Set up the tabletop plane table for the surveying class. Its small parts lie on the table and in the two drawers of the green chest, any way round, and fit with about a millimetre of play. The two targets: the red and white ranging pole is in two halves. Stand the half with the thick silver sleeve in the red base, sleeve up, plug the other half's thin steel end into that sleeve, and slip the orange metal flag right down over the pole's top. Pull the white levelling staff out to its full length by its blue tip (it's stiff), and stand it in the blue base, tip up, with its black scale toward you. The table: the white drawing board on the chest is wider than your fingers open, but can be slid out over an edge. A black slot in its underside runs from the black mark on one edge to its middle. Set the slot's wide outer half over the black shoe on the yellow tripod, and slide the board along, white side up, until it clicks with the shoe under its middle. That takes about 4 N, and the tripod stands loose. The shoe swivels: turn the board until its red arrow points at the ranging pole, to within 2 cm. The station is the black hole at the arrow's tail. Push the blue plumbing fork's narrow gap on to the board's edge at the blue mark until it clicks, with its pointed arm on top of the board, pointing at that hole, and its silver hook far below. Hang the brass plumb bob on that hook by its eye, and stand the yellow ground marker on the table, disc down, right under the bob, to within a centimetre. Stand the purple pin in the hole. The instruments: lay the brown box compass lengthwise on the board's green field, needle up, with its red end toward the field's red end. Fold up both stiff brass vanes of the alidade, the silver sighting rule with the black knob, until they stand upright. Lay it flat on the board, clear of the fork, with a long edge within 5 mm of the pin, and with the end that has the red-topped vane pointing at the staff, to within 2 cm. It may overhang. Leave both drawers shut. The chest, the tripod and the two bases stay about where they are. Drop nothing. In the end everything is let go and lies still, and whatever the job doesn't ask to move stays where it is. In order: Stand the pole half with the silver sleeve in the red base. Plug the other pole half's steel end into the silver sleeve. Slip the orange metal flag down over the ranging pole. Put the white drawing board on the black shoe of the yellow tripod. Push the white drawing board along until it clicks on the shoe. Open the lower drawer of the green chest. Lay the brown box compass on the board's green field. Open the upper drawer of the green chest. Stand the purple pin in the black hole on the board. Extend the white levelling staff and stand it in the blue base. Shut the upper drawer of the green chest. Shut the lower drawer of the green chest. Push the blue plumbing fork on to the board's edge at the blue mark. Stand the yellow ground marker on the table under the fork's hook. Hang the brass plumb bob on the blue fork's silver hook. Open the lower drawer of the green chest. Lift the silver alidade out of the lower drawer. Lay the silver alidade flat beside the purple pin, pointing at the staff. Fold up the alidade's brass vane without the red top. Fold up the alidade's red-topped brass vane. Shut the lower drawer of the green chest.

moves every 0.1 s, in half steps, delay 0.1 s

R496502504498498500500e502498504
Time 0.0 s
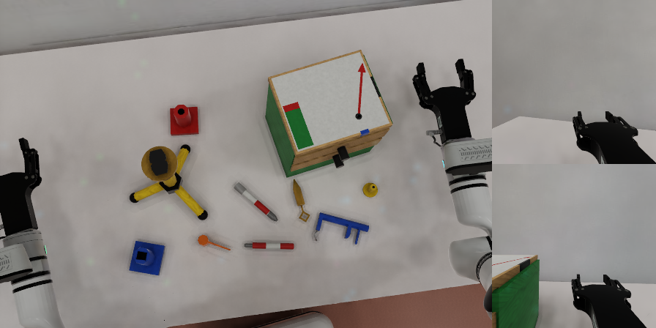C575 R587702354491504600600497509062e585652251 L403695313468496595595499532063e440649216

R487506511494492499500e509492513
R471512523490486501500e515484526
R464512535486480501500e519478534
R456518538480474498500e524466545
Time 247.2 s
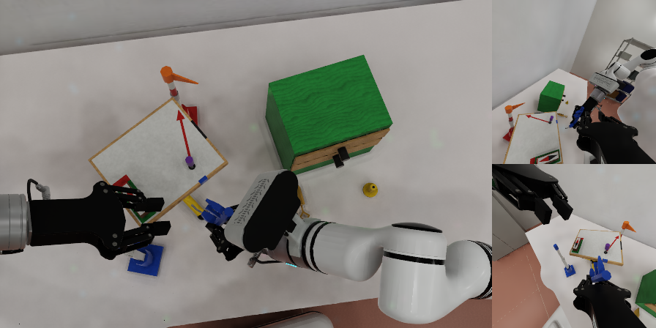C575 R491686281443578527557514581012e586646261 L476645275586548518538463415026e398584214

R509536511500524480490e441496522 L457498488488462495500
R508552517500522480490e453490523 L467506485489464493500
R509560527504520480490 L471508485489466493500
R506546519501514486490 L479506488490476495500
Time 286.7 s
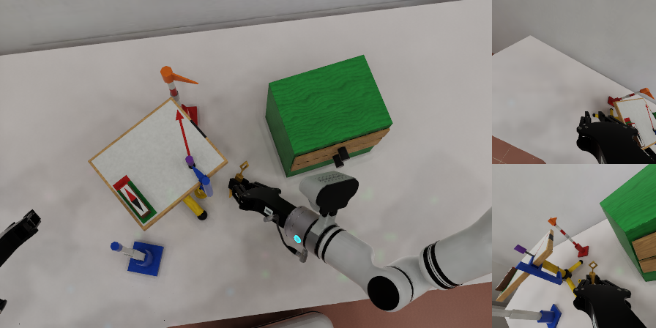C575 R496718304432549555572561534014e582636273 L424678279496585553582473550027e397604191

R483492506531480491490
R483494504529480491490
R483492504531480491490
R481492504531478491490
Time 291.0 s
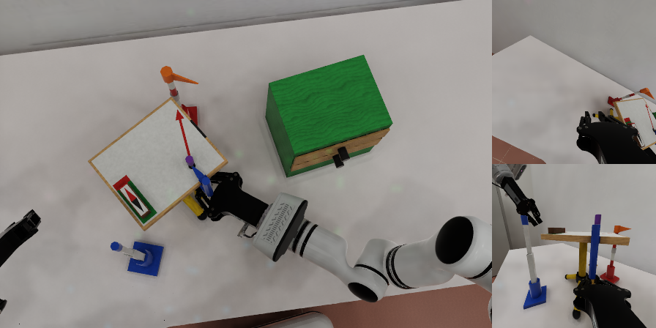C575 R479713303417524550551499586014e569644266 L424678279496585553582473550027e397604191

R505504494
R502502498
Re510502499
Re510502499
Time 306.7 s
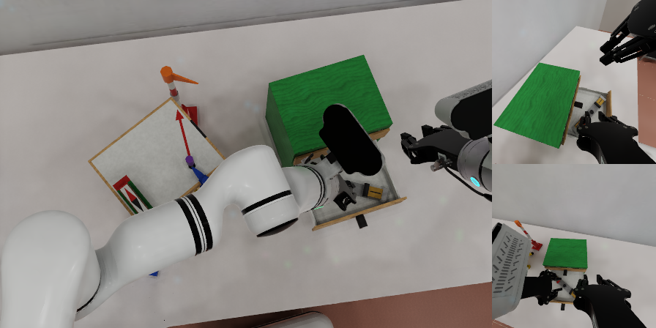C575 R565677312481585549593500536027e600557268 L544702301543586527553500415027e461615257

L508508497
L506502499
L504500498e504490504
Le502490504
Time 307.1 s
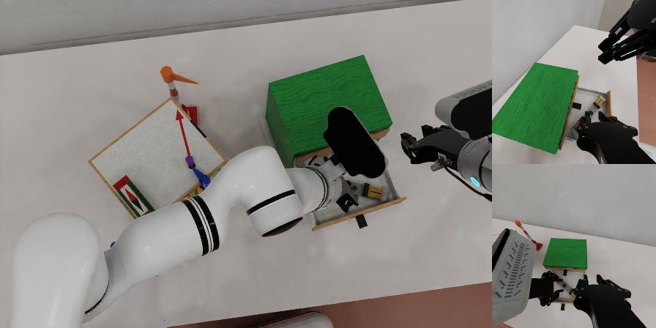C575 R565677312481585549593500536027e600557268 L545703300542587526552500415027e463615257

L502498504
hold
hold
hold
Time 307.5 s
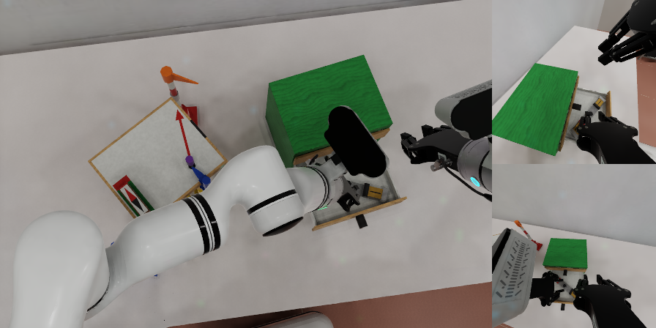C575 R565677312481585549593500536027e600557268 L545703300543587527553500415027e463615257

hold
hold
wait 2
L502508500
L504518502502502500500
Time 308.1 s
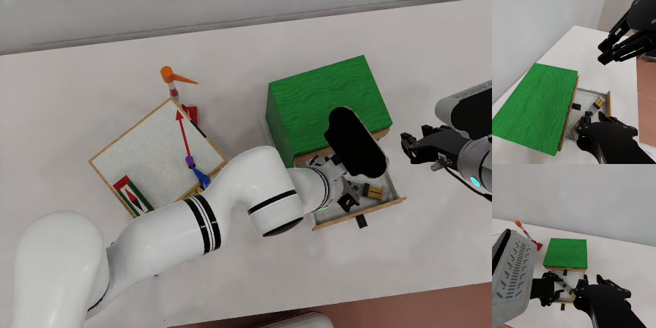C575 R565677312481585549593500536027e600557268 L545704301542586527553500415027e464615257

L508526501
L508526499
L508524497
L506516497
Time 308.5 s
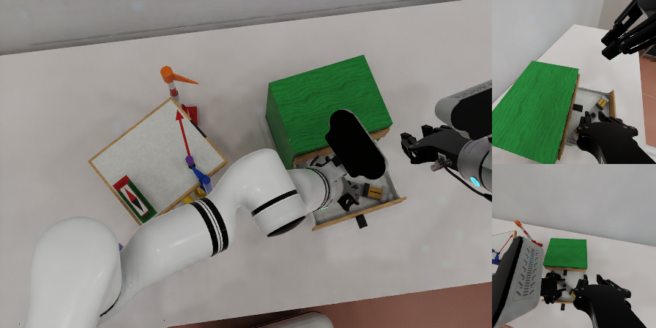C575 R565677312481585549593500536027e600557268 L546708302543586527552502414027e466617256

L506512497e510492501
L506512499e512492503
L508510503
L504510500
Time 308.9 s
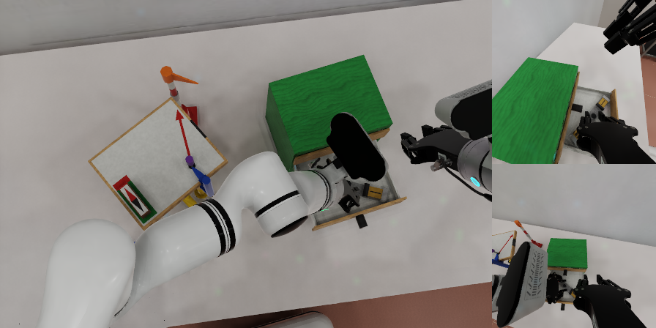C575 R565677312481585549593500536027e600557268 L547711302543586527552501415027e468617256

L504510496
L504510498
L504506498
L502502496
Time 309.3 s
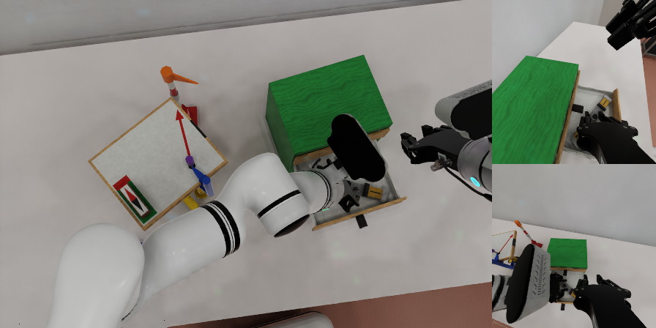C575 R565677312481585549593500536027e600557268 L547713302542586527552501414027e470618255

hold
hold
hold
hold
R500500500500500500509 L500500500500500500474
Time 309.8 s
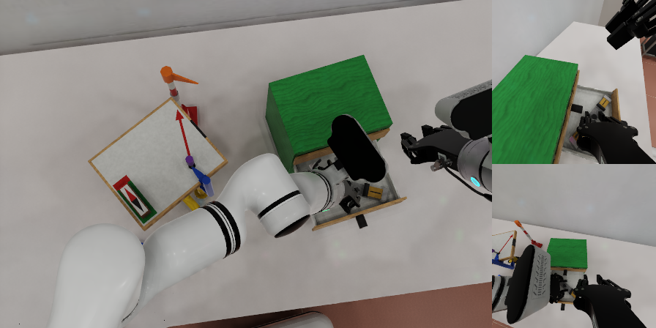C575 R565677312481585549593500536027e600557268 L547713301543586527552501414027e470618255

R500500500500500500509 L500500500500500500474
R500500500500500500505 L500500500500500500486
L500500500500500500490
L500500500500500500490
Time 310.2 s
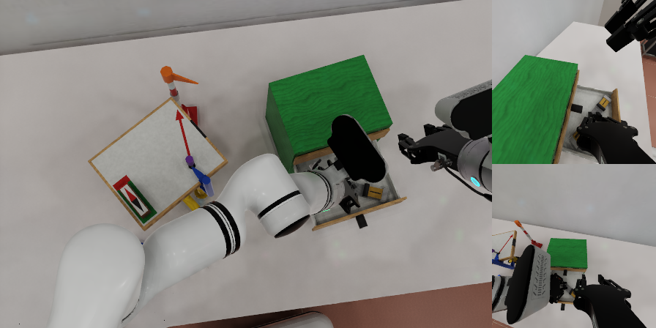C575 R565677312481585549593500536035e602557268 L547713301543586527552501414012e469618255

L500500500500500500490
R494500499496492504500 L500490500
R488498499493484507500 L500478500
R486496503493478511500 L500464502
R486498499489474513500 L498454504
R493502493489472513500 L480448496498502498490
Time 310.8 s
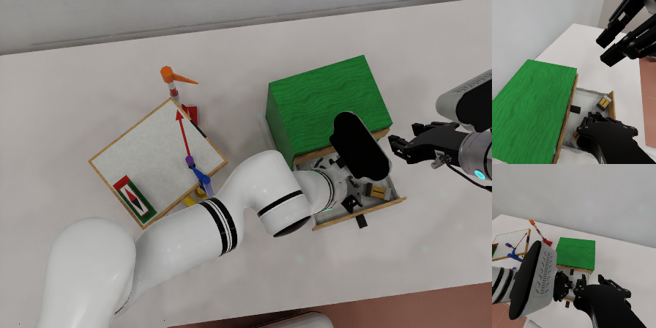C575 R559676312466585540585510552035e609560264 L548706301543586526552500415012e466614257

R497506490488474515500 L463448486496502498490
R508516481487482513500 L441460486492502497490e430460515
R506520479489486511500 L431468487490504497490e425468506
R492514479491484513500 L429470491488502495490
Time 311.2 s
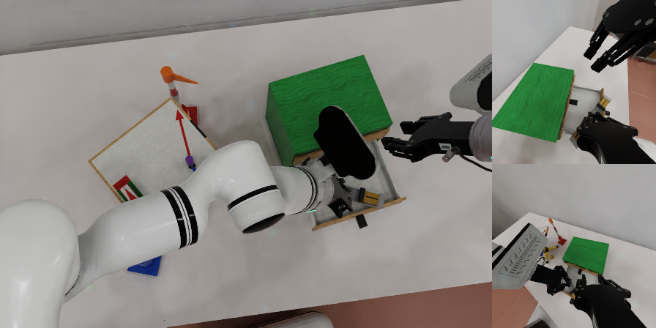C575 R556676310452583528572520566035e619569259 L539698296546586520548494413012e454608259

R486510482492484515500 L429478491488502495490
R482510482494486516500 L424484492486502497490
R480510480496486518500 L424484494486504495490
R487506487497492512500 L454490497490500497490
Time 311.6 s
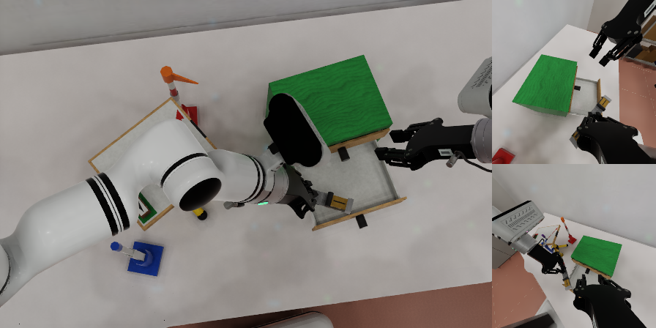C575 R552677308440577519560528575035e624577258 L525693294550586511543486411012e442607258

R482512480498490516500 L454492499488498497490
R467510472506480523500 L450482493486506495490
R464522458505484527500 L458490500490500497490
R461522454509486529500 L488496499
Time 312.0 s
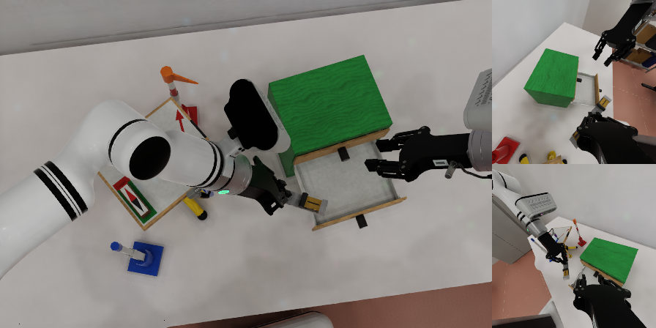C575 R547679303428568515547532583035e627588256 L516691294552585504542479412012e436607255

R461526450515492530500
R463526452517496526500
R478520464508500517500e509548471
R481514472509500513500e505538474
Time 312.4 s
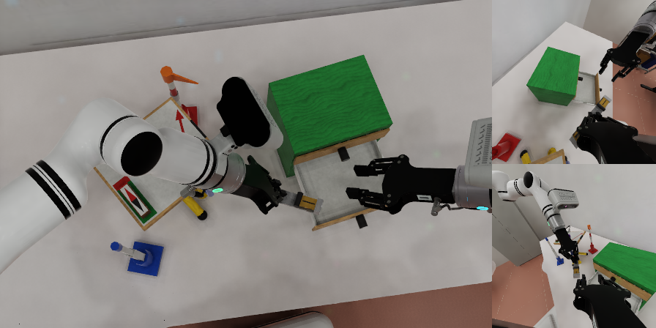C575 R541684294417553517536528589035e631603248 L516691294552585504542478412012e435607255

R482510480513502511500
R482514476511502511500
R484510478509500509500
R489506487505500507500
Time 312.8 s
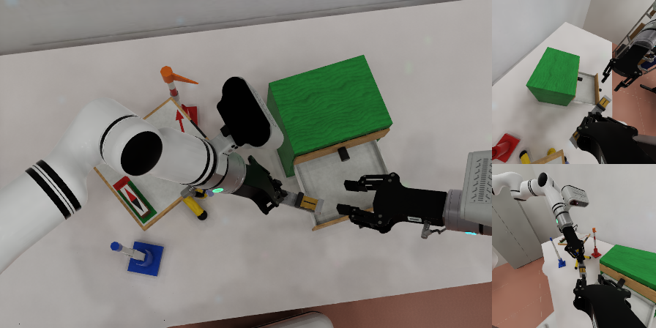C575 R538686289414546521534522591035e632610242 L516691293552585504542478412012e435607255

R493504491506502505500
R493504493508502505500
R491504489505502507500
R491504491505500507500
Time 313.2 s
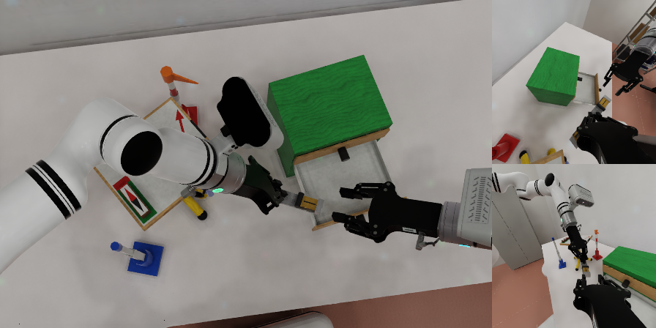C575 R536687287413542524534519592035e631614238 L516691293552585504542478412012e435607255

R493506491506500505500
R494504495
R496500498
hold
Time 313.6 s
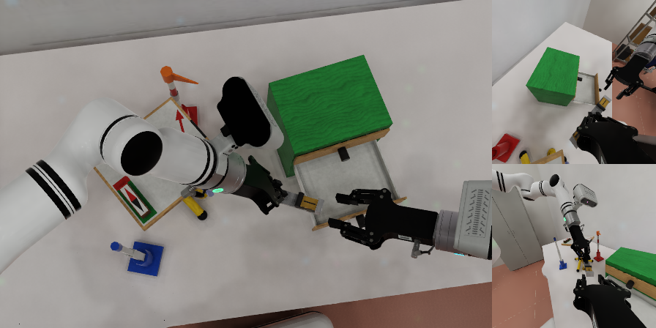C575 R535688286412540525534517592035e631617236 L516691293552585504542478412012e435607255

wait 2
R489502505
R479506508
R471506507
R473506505
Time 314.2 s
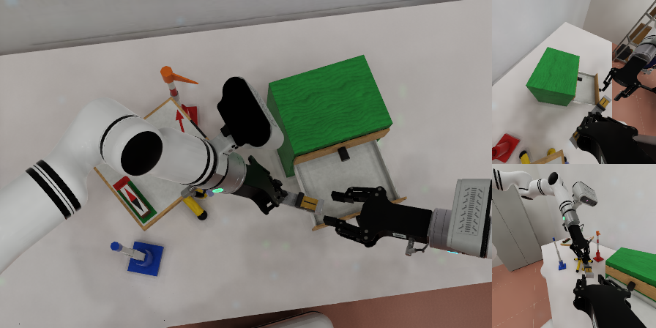C575 R532689287412540525534517592035e630619237 L516691293552585504542478412012e435607255

R478504504
R482506502
R484506502
R486506503
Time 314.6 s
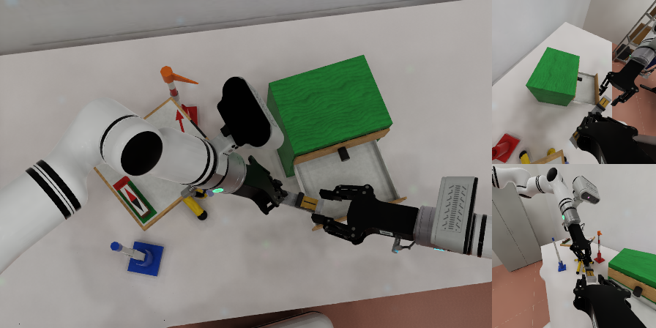C575 R529690288412540525534517592035e629621239 L516691293552585504542478412012e435607255

R492504503
R492504501
R490506503
R492504501
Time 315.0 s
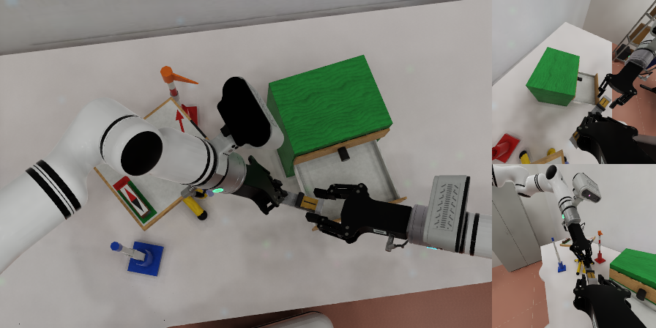C575 R527691288412540525534517592035e628622240 L516691293552585504542478412012e435607255

R498502502
hold
hold
R500502500500500500464
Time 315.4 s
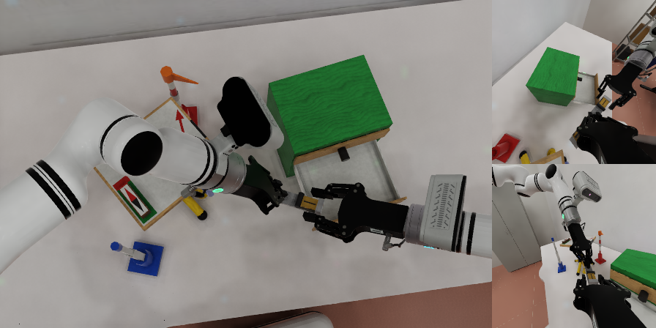C575 R526691289412540525534517592035e628623240 L516691293552585504542478412012e435607255

R500502500500500500464
R500502498500500500478
R500502498500500500479
R500502500500500500479
R500500500500500500479
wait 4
L500500500500500500515
L500500500500500500515
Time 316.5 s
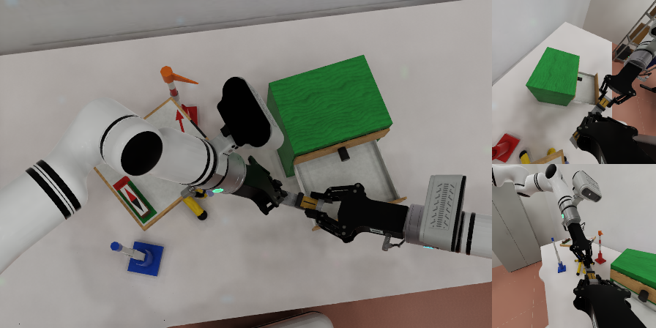C575 R526691289412540525534517592022e627623240 L516691293552585504542478412013e435607255

L500500500500500500512
hold
hold
hold
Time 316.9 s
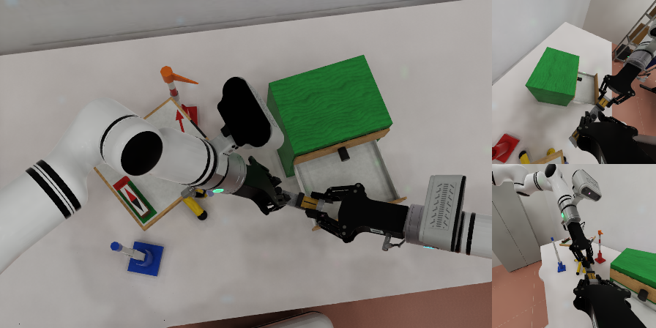C575 R526692289412540525534517592022e627622242 L516691293552585504542478412025e435607255

hold
R498498502500492498490 L494492501
R500498504501484494490 L488482501
R501500508501474488490 L478472500
R501498508501470488490 L476468498
R501496512505478492490 L482478500
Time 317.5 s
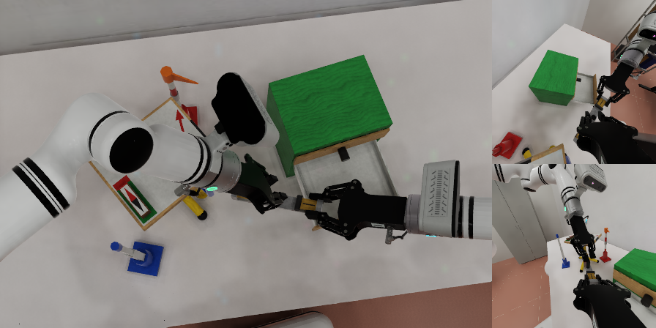C575 R526691289411545511520517597022e625618251 L514686293553585504541478412025e433605255

R501498510503476492490 L484486496499502506500
R501500506499470490490 L487486491499508510500
R499494514503480492490 L493490493499506506500
R497496510503482494490 L497500494499510510500
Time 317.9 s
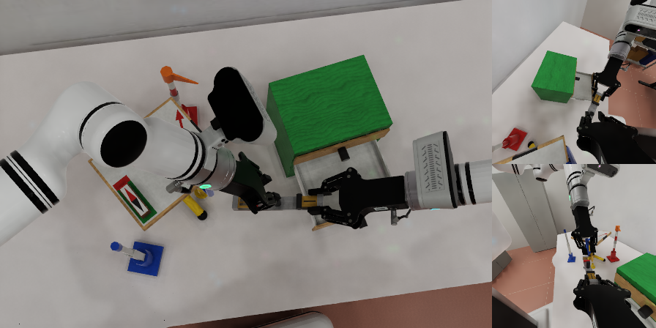C575 R526691290413550497505515599022e620614262 L512683292550587502539480410025e434601256

R502500504501478494490 L497506490498514516500
R497498510501478494490 L506506484498516516500
R495498506500486496490 L503504490499510510500
R497498506500480496490 L501506492499510510500
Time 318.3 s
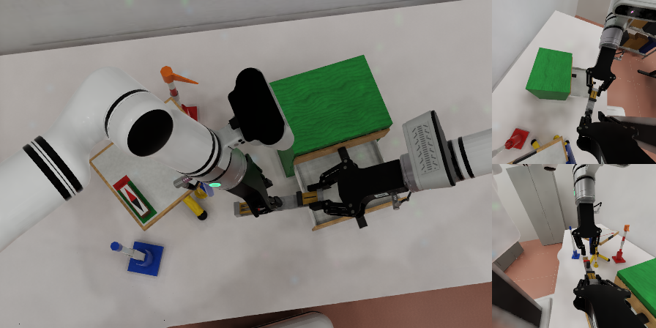C575 R526690291416553486492515599022e614613270 L512684290542591497533482407025e439599258

R499500506499470494490 L499508490499514512500
R493496509500470496490 L503504490499510508500
R491494505500474498490 L500502496
R496498502498486498490 L496502500
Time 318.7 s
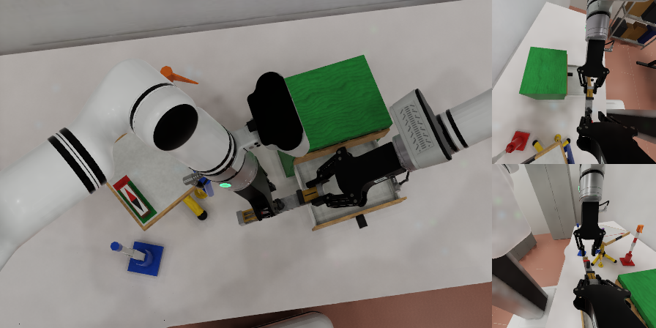C575 R527690292423556469474516595022e605614276 L513684289537593495527484405025e443598260

R494500501 L496502500
L496502500
L496502500
L496502500
